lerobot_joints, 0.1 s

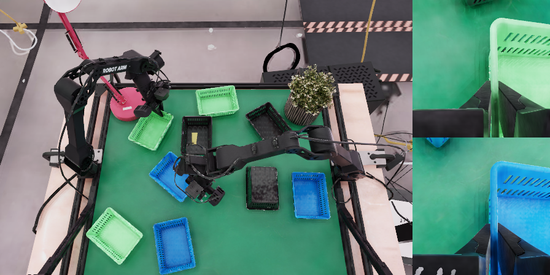R joints 5 129 97 -29 -10 -47, -75 77 53, -21 47 -86, 60 75 26, 3. L joints 56 117 76 -60 29 79, 220 205 47, -41 -33 -85, -88 40 26, 3. Camera -310 -11 1049, 40 4 -92, 2 -100 -3
{"right_j1.pos": 5.3, "right_j2.pos": 128.5, "right_j3.pos": 96.8, "right_j4.pos": -28.8, "right_j5.pos": -10.0, "right_j6.pos": -46.6, "right_grip.pos": 4, "left_j1.pos": 56.2, "left_j2.pos": 116.6, "left_j3.pos": 76.0, "left_j4.pos": -59.7, "left_j5.pos": 28.9, "left_j6.pos": 79.4, "left_grip.pos": 3}

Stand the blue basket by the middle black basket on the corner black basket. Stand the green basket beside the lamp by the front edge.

{"right_j1.pos": 7.5, "right_j2.pos": 120.1, "right_j3.pos": 91.3, "right_j4.pos": -30.8, "right_j5.pos": -6.0, "right_j6.pos": -39.8, "right_grip.pos": 0, "left_j1.pos": 53.1, "left_j2.pos": 111.6, "left_j3.pos": 75.7, "left_j4.pos": -61.9, "left_j5.pos": 29.5, "left_j6.pos": 74.7, "left_grip.pos": 1}
